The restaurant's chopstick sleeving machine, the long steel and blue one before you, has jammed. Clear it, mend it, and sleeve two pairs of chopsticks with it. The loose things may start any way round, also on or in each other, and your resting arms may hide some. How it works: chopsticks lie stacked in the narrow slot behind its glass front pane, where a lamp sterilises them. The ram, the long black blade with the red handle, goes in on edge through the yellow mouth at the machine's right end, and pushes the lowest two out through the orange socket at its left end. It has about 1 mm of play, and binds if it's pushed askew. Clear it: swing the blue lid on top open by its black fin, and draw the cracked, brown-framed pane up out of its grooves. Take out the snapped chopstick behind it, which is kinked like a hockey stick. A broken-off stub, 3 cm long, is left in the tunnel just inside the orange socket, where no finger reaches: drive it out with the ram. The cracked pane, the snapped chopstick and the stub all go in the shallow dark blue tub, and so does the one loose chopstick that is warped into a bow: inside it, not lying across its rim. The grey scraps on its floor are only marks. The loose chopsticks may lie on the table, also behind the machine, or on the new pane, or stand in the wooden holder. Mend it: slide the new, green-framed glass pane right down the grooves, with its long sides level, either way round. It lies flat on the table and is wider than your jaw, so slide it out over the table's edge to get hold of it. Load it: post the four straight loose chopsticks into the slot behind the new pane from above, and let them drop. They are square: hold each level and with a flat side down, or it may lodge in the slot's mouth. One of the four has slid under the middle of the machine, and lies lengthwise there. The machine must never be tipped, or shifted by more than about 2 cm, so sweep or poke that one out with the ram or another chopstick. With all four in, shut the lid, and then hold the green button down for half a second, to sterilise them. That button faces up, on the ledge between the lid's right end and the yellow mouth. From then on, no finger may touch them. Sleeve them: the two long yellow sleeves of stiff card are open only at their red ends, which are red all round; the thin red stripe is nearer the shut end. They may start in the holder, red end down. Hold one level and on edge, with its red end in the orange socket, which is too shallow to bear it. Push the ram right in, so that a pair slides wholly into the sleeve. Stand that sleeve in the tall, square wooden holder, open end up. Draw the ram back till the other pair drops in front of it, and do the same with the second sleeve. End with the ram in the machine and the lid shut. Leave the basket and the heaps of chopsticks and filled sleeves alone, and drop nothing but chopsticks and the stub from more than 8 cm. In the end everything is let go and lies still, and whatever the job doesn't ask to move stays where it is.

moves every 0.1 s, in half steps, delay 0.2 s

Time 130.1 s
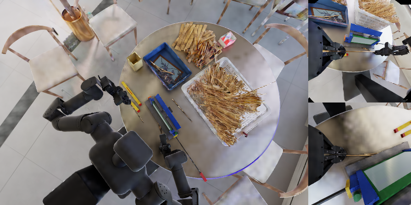C578 R519860245491596528596501528004e547770158 L457804313544585471421521443005e360755279

R499498510498468499496
R502498509501468498496
R502500507501468498496
R502502501499474498496
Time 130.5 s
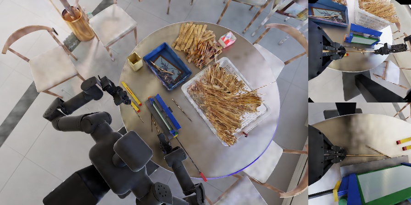C578 R518860247485596525587500549004e554765164 L457804313544585471421521443005e360755279

R506500502501482498496
R504486501500492500496
R507474498
R506466502500504500496
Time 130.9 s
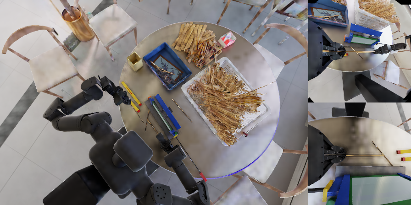C578 R517859247482596523579500561004e557761166 L457804313544585471421521443005e360755279

R507464504
R508478502
R504492499
R505500497
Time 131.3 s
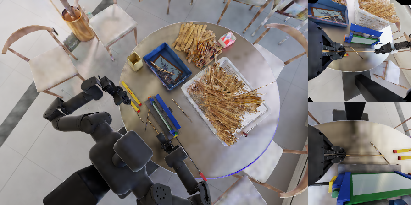C578 R518853248482596524580500560004e558759166 L457804313544585471421521443005e360755279

hold
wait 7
L504502501498500499496e503504503
L516504501497500497496e508514509
L532508497493498496496e516526515
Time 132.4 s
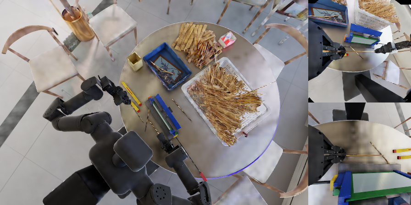C578 R518853248482596523580500559004e558759166 L457804313544585471421521443005e361756280

L547512495491498495496e526536524
L563514492490500493496e534544533
L574514489487500494496e544550540
L584514485485500495496e553552547
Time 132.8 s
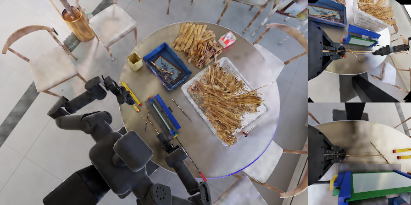C578 R518853248482596523580500559004e558759166 L466807312547582466422520441005e366762285

L589512481487504496496e561550554
L590512479488506498496e566544557
L588512476491506503496e571538563
L584514477494508507496e574528566
